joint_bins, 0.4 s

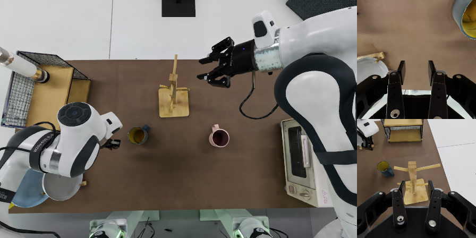R joints -8 31 32 -60 27 109 -67, 707 -70 397, 10 72 -69, 99 -15 -1, 48. L joints -28 0 12 -116 7 100 -8, 474 310 169, -22 19 -96, -14 -98 -16, 40. Camera 479 12 882, 15 -1 -99, -2 -100 1

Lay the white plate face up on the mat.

109 116 127 116 139 118 113 139 129 102 128 105 153 126 111 116
